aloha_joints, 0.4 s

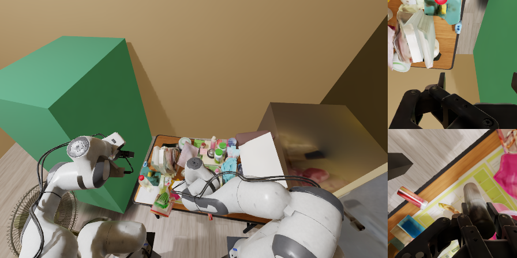R joints 37 -12 13 -155 6 141 88, 259 2 144, -1 1 -100, 70 72 0, 29. L joints 3 -63 9 -162 4 127 5, 347 370 382, 47 1 -88, -2 100 0, 88. Camera -102 -3 1123, 66 2 -75, 5 -100 2
[0.049, -1.097, 0.149, -2.822, 0.067, 2.219, 0.086, 1.00, 0.641, -0.216, 0.227, -2.697, 0.101, 2.467, 1.541, 0.33]

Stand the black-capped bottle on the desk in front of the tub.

[0.049, -1.097, 0.149, -2.822, 0.067, 2.219, 0.086, 1.00, 0.631, -0.143, 0.241, -2.702, 0.054, 2.549, 1.591, 0.00]
